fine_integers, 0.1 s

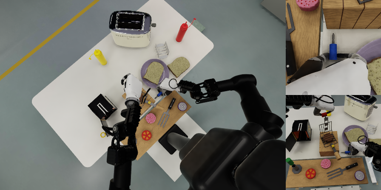R 395 -109 8, 1 60 -80, 100 -2 0, 15, tips -21 120 183, -23 160 203, -34 117 152, -55 123 145, -76 129 139. L 506 34 260, 32 10 -94, 32 -95 1, 27, tips 20 132 171, 22 194 183, 30 145 130, 52 150 125, 74 154 119. Camera 347 99 953, 13 -12 -98, -71 -71 0
39520,-10888,756,-18759,-18303,-6225,1546,-2082,11991,18333,-2274,16005,20254,-3391,11745,15198,-5493,12310,14512,-7599,12919,13944,50591,3384,26026,-30094,-4971,-5203,2661,2032,13157,17129,2240,19430,18318,3033,14520,13031,5214,15003,12467,7366,15399,11922

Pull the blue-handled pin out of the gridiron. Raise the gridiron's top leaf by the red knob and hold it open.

39525,-10864,747,-18741,-18300,-6213,0,-2083,11976,18340,-2274,16010,20254,-3391,11745,15198,-5493,12310,14511,-7599,12919,13944,50576,3398,26024,-30094,-4968,-5205,0,2031,13153,17130,2240,19422,18317,3033,14520,13031,5213,15003,12467,7365,15399,11919
